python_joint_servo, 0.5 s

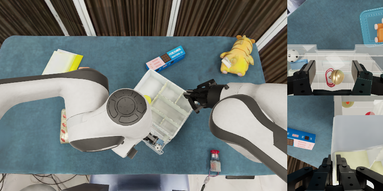R joints 45 -33 -43 -162 27 158 56, 432 -153 242, 34 54 -77, -84 53 1, 5. L joints 82 45 -120 -154 46 122 95, 297 7 202, 3 -5 -100, 54 84 -2, 51. Camera 192 -17 845, 35 3 -94, 7 -100 -1
right.servo_j([0.780, -0.572, -0.747, -2.822, 0.480, 2.754, 0.979])
right.gripper.move(0.005)
left.servo_j([1.435, 0.785, -2.089, -2.695, 0.799, 2.137, 1.660])
left.gripper.move(0.051)

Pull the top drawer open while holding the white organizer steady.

right.servo_j([0.775, -0.569, -0.742, -2.827, 0.483, 2.774, 0.987])
right.gripper.move(0.000)
left.servo_j([1.466, 0.781, -2.102, -2.748, 0.815, 2.144, 1.629])
